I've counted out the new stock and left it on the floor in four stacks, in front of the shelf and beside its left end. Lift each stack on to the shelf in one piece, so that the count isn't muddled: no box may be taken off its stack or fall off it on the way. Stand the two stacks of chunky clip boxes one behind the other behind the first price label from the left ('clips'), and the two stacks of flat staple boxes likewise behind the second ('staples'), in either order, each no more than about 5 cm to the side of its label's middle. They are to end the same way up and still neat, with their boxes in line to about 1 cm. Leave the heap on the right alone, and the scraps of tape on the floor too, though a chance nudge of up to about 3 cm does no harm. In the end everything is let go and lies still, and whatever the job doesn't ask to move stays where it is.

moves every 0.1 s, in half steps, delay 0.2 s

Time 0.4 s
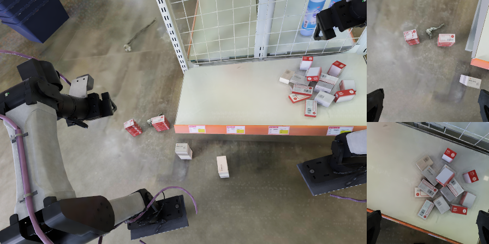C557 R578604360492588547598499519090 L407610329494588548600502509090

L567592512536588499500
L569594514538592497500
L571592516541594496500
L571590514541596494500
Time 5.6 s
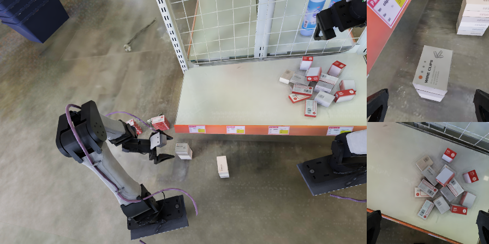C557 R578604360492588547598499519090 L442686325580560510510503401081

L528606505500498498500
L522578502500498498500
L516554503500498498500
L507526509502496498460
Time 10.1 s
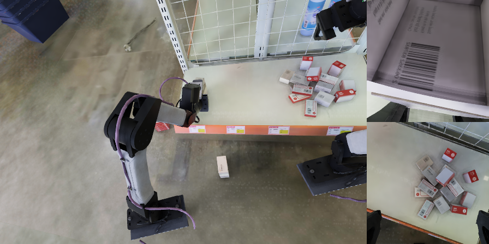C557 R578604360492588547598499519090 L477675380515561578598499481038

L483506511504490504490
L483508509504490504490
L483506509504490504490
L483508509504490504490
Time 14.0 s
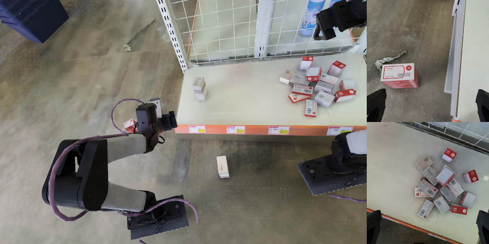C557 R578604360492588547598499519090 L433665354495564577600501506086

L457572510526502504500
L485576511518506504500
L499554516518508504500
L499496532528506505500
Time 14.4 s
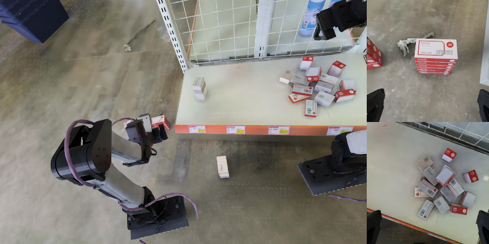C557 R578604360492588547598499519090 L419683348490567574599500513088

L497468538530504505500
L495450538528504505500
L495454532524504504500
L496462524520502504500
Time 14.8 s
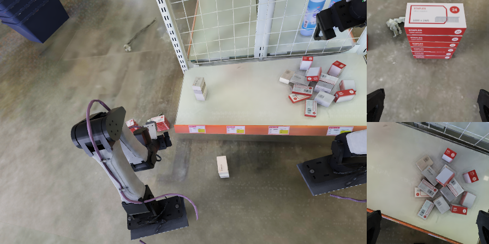C557 R578604360492588547598499519090 L420692347492567574599500511088

L496464522518502506500
L496468520516502505500
L496470518514502503500
L494470518514502503500
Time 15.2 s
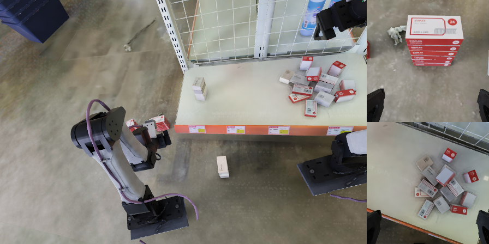C557 R578604360492588547598499519090 L420690348492564576599500511088

L494470518514502503500
L496470518514502505500
L496470518514502505500
L496470518514502503500
L494470518514502503500
L494470518514502505500
L496470518514502505500
L496470518514502503500
L496470518514502503500
L494470518514502503500
L497470516514502503500
L496470518514502503500
L496470518514502503500
L496470518514502503500
L496470518514502503500
L497472516514502503500
L497472516514502503500
L497476512510502503500
L497482508508502503500
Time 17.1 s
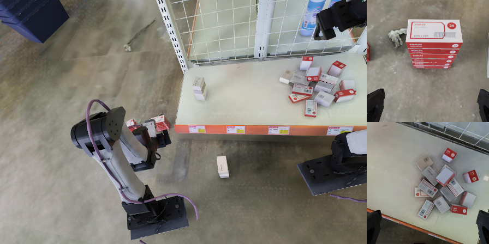C557 R578604360492588547598499519090 L420689349492563577599500511088

L497484508506502503500
L497484508506500503500
L499486510508500503500
L501486514508500503500
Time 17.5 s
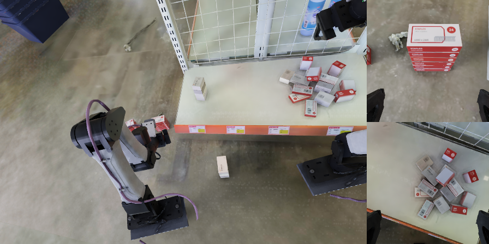C557 R578604360492588547598499519090 L419689349492562578599500510088

L501500528508502503500
L503516538508502503500
L502536546
L502544546504502502500
L500532542
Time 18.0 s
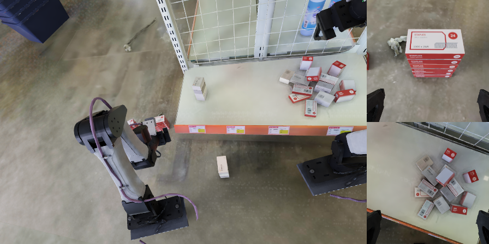C557 R578604360492588547598499519090 L419691353492561579599500510088

L501518536
L502504522
L503500510
L504498504
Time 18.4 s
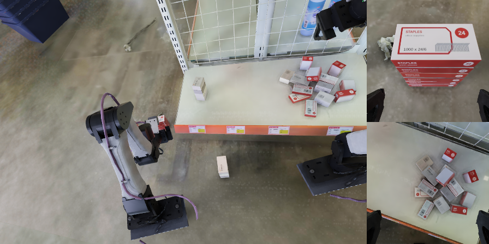C557 R578604360492588547598499519090 L419698359492561579600500510088

L504498504
L504498504
L504498504
L504496504
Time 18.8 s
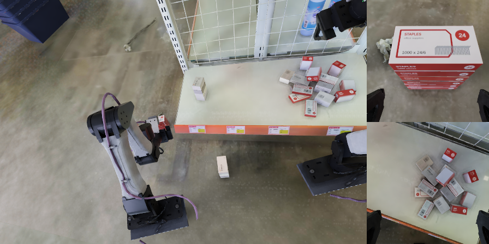C557 R578604360492588547598499519090 L419698360492560579600500510088

L504496502
L504498502
L504498502
L504498502
L504498502
L504498502
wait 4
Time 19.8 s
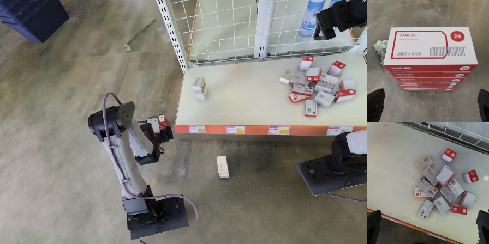C557 R578604360492588547598499519090 L420698360493559580600500509088

hold
hold
R496500496500504500500 L498502502
R495500493502508500500 L500504504
R472500473504514500500 L499518514
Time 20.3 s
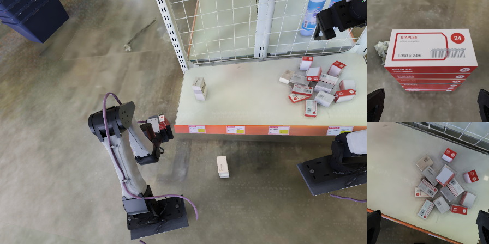C557 R578604360492588547598500518090 L420698360492559580600501509088

R452500454506520501500 L498530520
R424496431512522503500 L497546528
R411494422516528503500 L497552528
R405510421518530506500 L499544528
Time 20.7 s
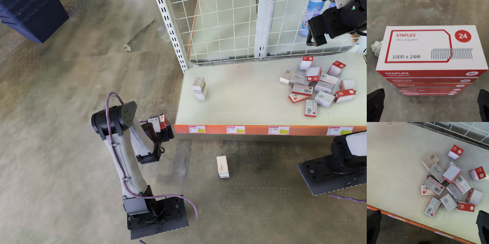C557 R570605356492588548598500517090 L419701362492559580600501509088

R406526427517532508500 L498536522
R414562434515536509500 L499528514
R413580442517536512500 L499528506
R413602444519536512500 L501528494496500500469
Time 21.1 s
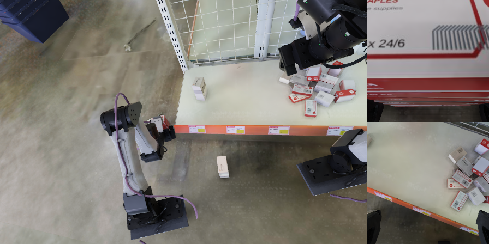C557 R549608340489584552598501520090 L419709367492559580600501509088

R407608445521534516500 L501530486490500499469
R400616447521532516500 L502530480486498499483
R396618446521530516500 L502530480486498497491
R397616445523526516494 L502530480486498497491
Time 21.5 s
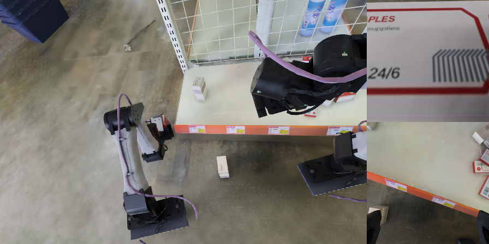C557 R533627325492583555599499516090 L419709369492555583600501509067

R397618443523524516494 L502532480486500497491
R399618441521522514493 L502532480486500497490
R401620441521520512500 L502530480486500497490
R399614441521516512500 L502528478484500497490
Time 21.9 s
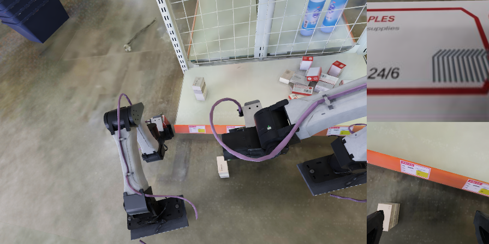C557 R516649313496580560599498510084 L419709369492554583600501509067

R395608438521514514500 L502526476482498496490
R405594445519510512500 L503504472480498496490
R418586452519508508500 L503484468476500496490
R446556471518506504500 L503442468476500496490
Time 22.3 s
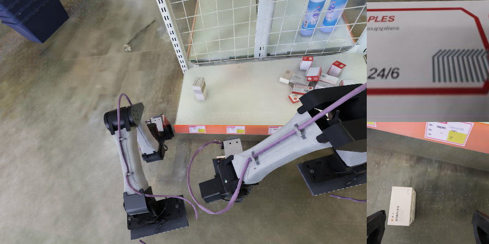C557 R500672300499576564600497505081 L419709369492555583600501509067

R467534485516504501500 L502400478482500496490
R492508501514502497500 L500360498
R503496510514500495500 L499340510502498498490
R511494513515500493500 L510344501502496498490
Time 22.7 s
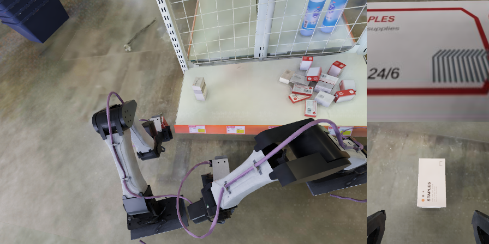C557 R488683293498575566600502501081 L419698364492565576600501509067

R515494515515498491500 L521358486
R515494513513498491500 L555382469496496498490
R517496514513498491500 L578398459498496498490
R517496514513498491500 L607436445500498498490
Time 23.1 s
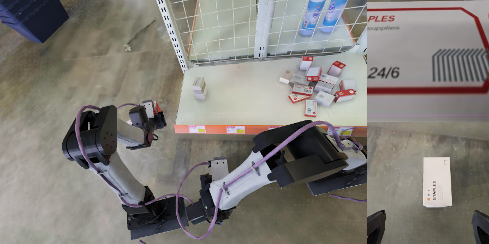C557 R488683293497575566600503501081 L423672366492560579600502509067

R517496514513498491500 L620464439498498498490
R517496514513498491500 L624484441498496498490
R517496514513498491500 L623484449500496496490
R517496512511498491500 L621476471506494497490
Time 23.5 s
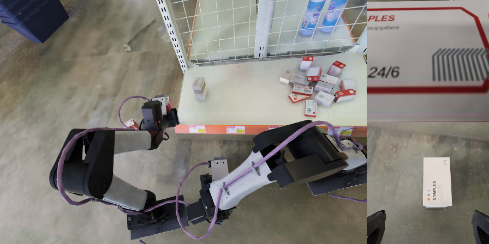C557 R488683293497574567600504501081 L447666357498563578600503500067

R515498509509498491500 L619470493509494495490
R511500507507500493500 L622466525510494495490
R508502505505500494500 L624468545509496495490
R506502503 L621474563507496495490
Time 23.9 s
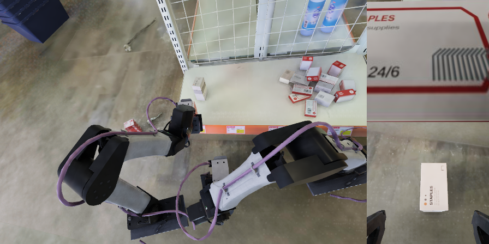C557 R489682294498572570600501501081 L471666351504564577600504492067

L620476573506498497490
L617478587504498496490
L618478595504500498490
L610482592506500497490
